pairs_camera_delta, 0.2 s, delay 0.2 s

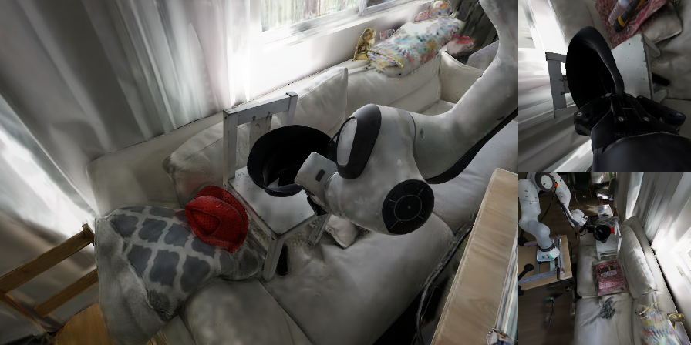R 116 28 635, -18 -4 98, 20 98 8, 11. Camera 843, -7 -72 -69

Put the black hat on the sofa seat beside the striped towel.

position x=+13 y=-9 z=-7 rotation rx=+1.2 ry=+1.4 rz=-1.0 grip=-11
